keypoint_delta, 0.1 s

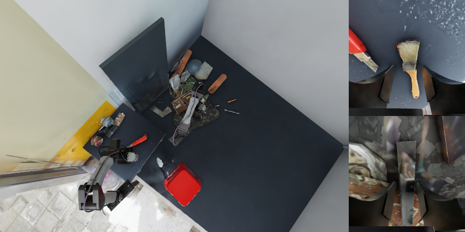R 203 1466 497, 22 96 -15, -49 -2 -87, 44. L -355 1155 4, 34 94 -2, -3 -1 -100, 57. Camera 1524, 0 96 26, 100 0 0

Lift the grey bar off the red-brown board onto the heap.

R500500500477499462520501539 L500500500501501543499499457
